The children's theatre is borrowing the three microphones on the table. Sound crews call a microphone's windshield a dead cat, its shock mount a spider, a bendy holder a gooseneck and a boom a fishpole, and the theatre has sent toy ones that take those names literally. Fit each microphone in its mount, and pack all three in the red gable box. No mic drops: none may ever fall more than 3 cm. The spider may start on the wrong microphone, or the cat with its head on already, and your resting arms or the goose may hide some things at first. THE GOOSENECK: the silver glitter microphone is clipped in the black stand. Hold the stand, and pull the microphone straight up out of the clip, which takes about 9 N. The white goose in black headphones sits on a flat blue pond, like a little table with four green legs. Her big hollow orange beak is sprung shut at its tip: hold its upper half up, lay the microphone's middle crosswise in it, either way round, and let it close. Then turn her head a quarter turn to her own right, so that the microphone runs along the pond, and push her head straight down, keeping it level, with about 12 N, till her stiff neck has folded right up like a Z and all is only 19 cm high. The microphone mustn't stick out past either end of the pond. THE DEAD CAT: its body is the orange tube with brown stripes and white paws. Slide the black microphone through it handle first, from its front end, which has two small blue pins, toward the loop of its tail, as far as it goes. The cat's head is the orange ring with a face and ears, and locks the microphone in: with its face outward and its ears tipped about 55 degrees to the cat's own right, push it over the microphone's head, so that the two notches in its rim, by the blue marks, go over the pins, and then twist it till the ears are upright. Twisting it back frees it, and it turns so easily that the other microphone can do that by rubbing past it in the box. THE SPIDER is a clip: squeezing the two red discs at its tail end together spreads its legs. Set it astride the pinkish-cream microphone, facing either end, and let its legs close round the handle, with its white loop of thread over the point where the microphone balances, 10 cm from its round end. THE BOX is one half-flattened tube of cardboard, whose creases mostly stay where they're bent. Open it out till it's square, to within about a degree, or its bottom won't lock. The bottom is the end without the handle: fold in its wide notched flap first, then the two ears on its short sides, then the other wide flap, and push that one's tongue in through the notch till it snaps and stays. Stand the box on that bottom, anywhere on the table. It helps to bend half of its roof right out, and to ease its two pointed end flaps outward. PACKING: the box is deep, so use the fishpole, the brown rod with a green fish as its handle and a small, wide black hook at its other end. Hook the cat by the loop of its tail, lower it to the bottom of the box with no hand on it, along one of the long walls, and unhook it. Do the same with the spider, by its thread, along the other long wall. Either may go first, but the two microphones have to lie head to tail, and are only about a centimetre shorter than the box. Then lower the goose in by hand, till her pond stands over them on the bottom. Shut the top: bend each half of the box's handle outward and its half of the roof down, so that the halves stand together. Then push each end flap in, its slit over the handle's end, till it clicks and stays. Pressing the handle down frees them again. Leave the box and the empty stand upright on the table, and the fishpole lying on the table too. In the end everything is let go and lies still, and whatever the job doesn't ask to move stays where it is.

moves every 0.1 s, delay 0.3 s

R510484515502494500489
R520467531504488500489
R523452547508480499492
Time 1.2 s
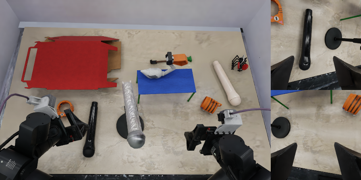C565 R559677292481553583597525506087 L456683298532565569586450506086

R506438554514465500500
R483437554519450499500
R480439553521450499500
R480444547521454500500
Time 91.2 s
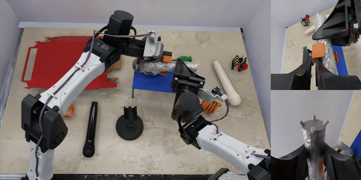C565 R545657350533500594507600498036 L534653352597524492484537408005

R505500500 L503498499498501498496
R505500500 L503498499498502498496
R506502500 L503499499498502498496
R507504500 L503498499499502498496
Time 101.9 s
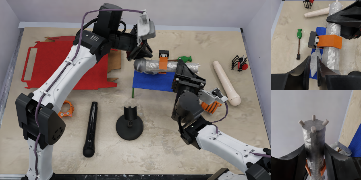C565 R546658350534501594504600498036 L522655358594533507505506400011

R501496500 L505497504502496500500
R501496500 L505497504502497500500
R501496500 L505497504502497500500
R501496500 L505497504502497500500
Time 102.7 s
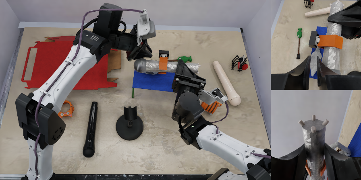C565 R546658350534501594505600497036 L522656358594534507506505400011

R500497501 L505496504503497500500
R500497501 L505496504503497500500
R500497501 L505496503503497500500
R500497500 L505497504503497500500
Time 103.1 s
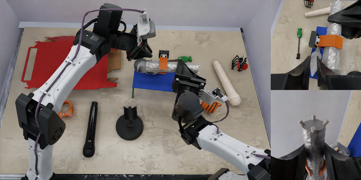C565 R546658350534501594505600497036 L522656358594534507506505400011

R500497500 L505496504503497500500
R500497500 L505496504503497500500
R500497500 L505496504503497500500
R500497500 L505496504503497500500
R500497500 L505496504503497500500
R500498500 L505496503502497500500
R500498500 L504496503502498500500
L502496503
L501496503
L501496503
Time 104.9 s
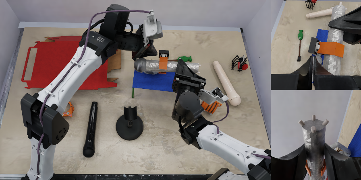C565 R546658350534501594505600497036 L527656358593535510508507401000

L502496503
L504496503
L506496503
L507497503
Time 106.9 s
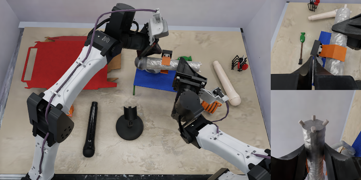C565 R547656350536499593504600499036 L531655360593534512510508401000

R498504500 L500503496
R498504500 L500503497
R498504500 L500503497
R498504500 L501503496
R499504500 L501503496
R499503500 L501503496
R500503500 L500503496
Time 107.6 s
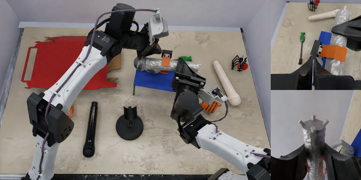C565 R546657350536500593504600499036 L531655360593534512510508401000

R500503500 L500503496
R500503500 L500503497
R500503500 L500503496
R500503500 L500503496
R500503500 L501503496
R500503500 L500503496
R500503500 L500503496
R500502500 L500503496
L501503496
L501503496
L500503496
L500503497
R501501500500500500535 L490493497500502499500
R501501500500500500535 L480483498500503499500
R501501500500500499531 L474478496500503499500
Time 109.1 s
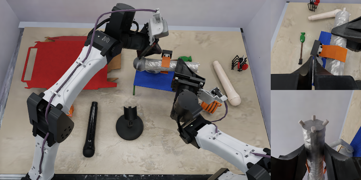C565 R546657350535500594504600498036 L531655360593534512510508401000

R502502500 L468472497
R501506489498501497500 L463468489499497501540
R501510478497501496500 L460466477496493503540
R501512473496502495500 L463465471496492503540
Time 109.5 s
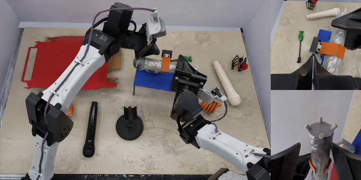C565 R545656350535500594502600499070 L528655360593535510509505401000

R505512468496503495500 L464466464496490504529
R509511468496505494500 L464472464495487505524
R510514466495505493500 L463483462492485507514
R510516475494505492500 L472489473493488506500
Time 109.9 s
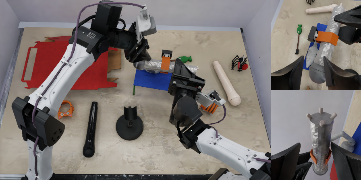C565 R542656345531499595501600500070 L519650355591539512512501401047

R515519472492504490500 L473492472493487507500
R519523468490503489500 L474496469492486507500
R520527463488501487500 L472501464491485509500
R527527473485499484500 L467498461491484509500
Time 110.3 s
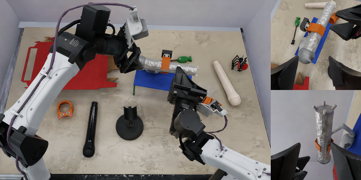C565 R541653337531498595499600503070 L511644346588543519522497403066

R534533486481497480500 L465494462492482509500
R533539496479497478500 L466498468492483508500
R533542501477494476500 L465504467491482509500
R528541503475490475500 L464509467490481510500
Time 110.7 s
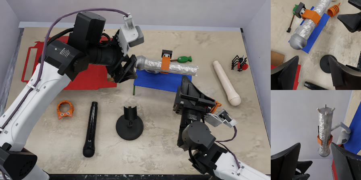C565 R546651327528499596500600500070 L504645336582552524534491406066

R522535503477490477500 L468511471490482509500
R523532504477488478500 L467512470490481510500
R522530503478486479500 L465513469490480510500
R520529502480487481500 L469513473491483509500
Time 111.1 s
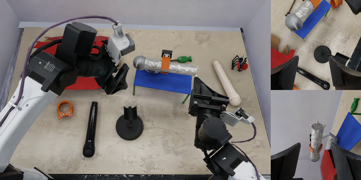C565 R558656328527509596513598487070 L495646327574560531548487413066

R523530503479487481500 L467515471491482510500
R522529504478484481500 L467517471491480510500
R517524503481486483500 L471517475492483509500
R524527506480487483500 L469520474491481510500
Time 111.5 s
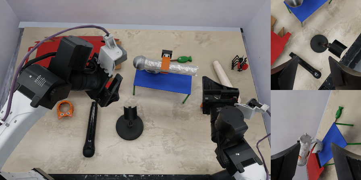C565 R567660330523521595526593473070 L488649318564568535561483422066

R522530506478484483500 L468521475491480510500
R519524505482486485500 L472520478492483509500
R527519507483487484500 L470523477491481510500
R525519507483485484500 L470525476491480511500
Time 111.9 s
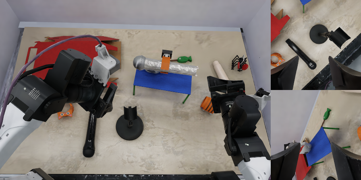C565 R574666333517534592539584462070 L481654310553576537572482433066

R522515506486487486500 L474523480492483510500
R529517508485488485500 L472526478492482510500
R529519508483486484500 L472528479492481510500
R526515507485488486500 L474526481493483510500
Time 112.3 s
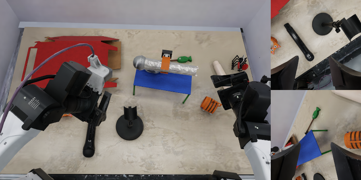C565 R582670337512547587551573454070 L475661303541583536583483446066

R531516510485488485500 L474529481493482510500
R531519508483488485500 L475532482493481511500
R528516507485489486500 L476530483494483510500
R534518509484490485500 L480533488494482509500
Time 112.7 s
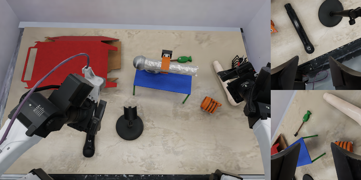C565 R591673342510556582562561451070 L470668297530589533590485460066

R536520507482490484500 L483536492495482509500
R535517507483491485500 L486536495496483508500
R537518509482491484500 L489540498496484508500
R537520506481491484500 L493542502496485507500
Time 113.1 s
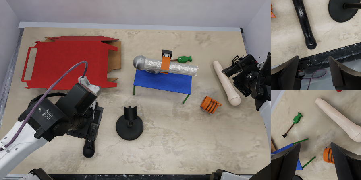C565 R599676348509565576572548450070 L465678292518594528596489474066

R538518507481492484500 L493545503496486507500
R541520510481492484500 L494532504498490506500
R541521509480491485500 L495517505501493504500
R539519508480491485500 L496505506503496503500
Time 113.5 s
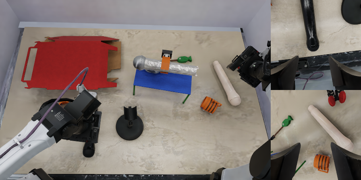C565 R607678355510572568581534452070 L463690290509597523599494487066

R533517506482492487500 L494503504502497503500
R525515501484494490500 L492503502502498504500
R520513499486495492500 L492503501501498504500
R517511497488496493500 L491503501501498504500
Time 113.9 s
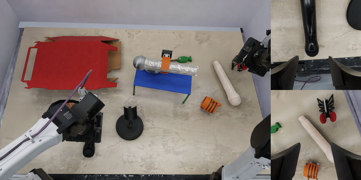C565 R617682364514578561588519456070 L464695290507598521600494492066

R514511496489496494500 L491503501501498504500
R511511494489497495500 L491503501501498504500
R511510495490497495500 L491503501501498504500
R511510495491497495500 L491503501501498505500
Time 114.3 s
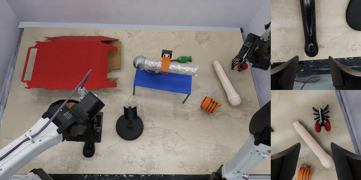C565 R621683369516581556590511458070 L464695290507597521600494493066

R511510494491497495500 L491503501501498505500
R510510494491497495500 L491503500501498504500
R509509493492498496500 L492503500500498504500
R507508490492498496500 L493503499500498504500
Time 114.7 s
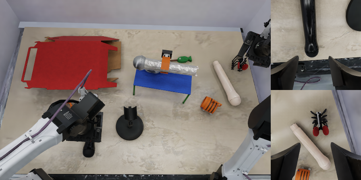C565 R623684372517583554591508460070 L464695291507597522600495493066

R505508488493498497500 L493503499500498504500
R505507488493498497500 L493503499500499504500
R505507490494499497500 L493503499500499504500
R505507490494499497500 L493503499500499503500
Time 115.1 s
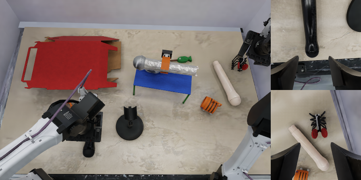C565 R624685373517583552592506460070 L464695291506597522600495493066

R505506490494499497500 L493503499500499503500
R505506490494499497500 L493503499500499503500
R505506490494499497500 L493503499500499503500
R505506490494499497500 L493503499500499503500
R505506491494499497500 L493503499500499503500
R504506492495499498500 L495501500
R504506493496499498500 L496500500
R503506493496499498500 L497500500
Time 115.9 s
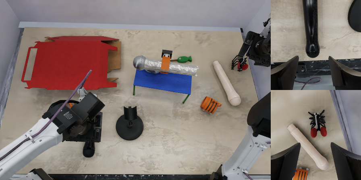C565 R625685372518584551592505460070 L463696290505597522600496494066

R503506493496498498500 L497500500
R503506493496499498500 L497500500
R503506493496499498500 L497500500
R503506493496499499500 L497500500
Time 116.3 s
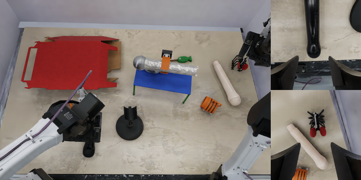C565 R625685372518584551592504460070 L462696291504597523600497494066

R503506493496499499500 L497500500
R503506493496499499500 L498500499
R503506493496499499500 L498500499
R503506493496499499500
R503506494496499499500
